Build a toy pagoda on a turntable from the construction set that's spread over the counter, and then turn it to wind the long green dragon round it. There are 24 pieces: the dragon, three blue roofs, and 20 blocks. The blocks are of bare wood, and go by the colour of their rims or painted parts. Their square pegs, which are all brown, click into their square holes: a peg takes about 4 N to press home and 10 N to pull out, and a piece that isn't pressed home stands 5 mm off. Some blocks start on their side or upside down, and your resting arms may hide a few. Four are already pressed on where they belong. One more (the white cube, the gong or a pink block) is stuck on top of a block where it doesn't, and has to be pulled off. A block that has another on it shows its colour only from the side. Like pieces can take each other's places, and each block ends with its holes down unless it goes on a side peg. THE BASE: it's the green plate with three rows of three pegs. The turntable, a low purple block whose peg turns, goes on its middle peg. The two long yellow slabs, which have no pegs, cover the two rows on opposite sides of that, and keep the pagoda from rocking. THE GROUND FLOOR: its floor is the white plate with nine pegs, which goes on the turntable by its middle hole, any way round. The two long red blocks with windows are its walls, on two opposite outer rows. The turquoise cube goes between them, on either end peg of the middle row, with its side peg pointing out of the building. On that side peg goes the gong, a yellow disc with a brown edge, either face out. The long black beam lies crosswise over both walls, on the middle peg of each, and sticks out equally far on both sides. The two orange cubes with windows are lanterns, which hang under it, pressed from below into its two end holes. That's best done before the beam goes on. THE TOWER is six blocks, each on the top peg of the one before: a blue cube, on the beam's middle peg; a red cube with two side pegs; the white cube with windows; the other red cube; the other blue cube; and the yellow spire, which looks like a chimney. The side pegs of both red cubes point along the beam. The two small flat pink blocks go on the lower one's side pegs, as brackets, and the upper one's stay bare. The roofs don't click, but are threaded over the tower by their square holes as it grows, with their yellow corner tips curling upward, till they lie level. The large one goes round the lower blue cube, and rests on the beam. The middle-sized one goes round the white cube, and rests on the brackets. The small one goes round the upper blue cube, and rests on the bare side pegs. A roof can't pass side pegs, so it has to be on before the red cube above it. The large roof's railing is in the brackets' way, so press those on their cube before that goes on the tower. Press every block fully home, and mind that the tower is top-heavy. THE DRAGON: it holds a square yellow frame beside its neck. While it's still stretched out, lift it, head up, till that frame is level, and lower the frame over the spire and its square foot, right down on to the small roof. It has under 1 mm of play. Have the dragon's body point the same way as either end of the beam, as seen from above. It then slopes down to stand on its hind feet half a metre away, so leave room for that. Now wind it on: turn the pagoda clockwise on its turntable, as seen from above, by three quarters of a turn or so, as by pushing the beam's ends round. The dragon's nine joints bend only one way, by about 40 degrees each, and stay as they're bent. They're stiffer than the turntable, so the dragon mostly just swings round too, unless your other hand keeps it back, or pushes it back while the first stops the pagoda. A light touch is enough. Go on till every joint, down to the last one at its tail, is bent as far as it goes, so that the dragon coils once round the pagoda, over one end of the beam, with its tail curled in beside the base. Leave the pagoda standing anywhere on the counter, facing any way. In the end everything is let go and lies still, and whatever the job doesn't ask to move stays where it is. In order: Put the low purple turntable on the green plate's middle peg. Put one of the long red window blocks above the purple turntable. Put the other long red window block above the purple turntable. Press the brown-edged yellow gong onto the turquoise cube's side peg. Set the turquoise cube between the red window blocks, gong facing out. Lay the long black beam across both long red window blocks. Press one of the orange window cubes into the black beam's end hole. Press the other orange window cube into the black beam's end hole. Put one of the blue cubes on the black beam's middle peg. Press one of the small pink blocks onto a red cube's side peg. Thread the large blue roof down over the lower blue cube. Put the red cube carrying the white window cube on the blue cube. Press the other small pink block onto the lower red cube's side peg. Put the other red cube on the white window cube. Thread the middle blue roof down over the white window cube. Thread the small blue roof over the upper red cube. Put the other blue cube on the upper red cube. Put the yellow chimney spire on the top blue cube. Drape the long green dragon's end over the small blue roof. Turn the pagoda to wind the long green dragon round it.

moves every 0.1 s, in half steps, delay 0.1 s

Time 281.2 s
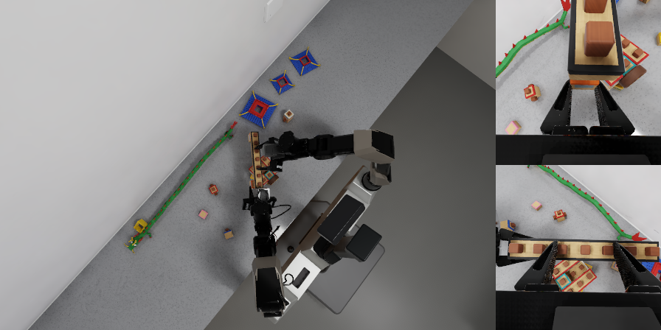C581 R509771298417556493492501600077 L508791274481555581597522508031

R497496503
R497496503
R499498501
hold
L502498493498498504490
L505494485495496507490
L509488486
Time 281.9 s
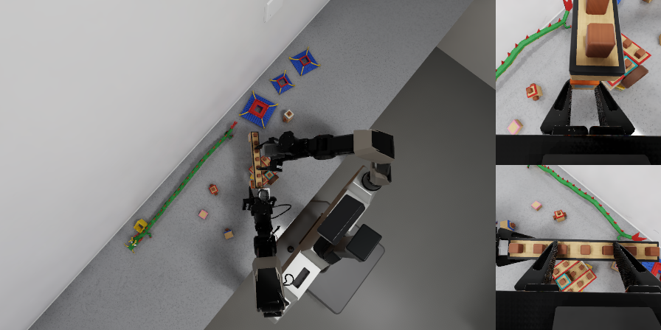C581 R509770298417555493492501600077 L508791273478556580597524510031

L510480494
L506480498
L503478500
L503486500
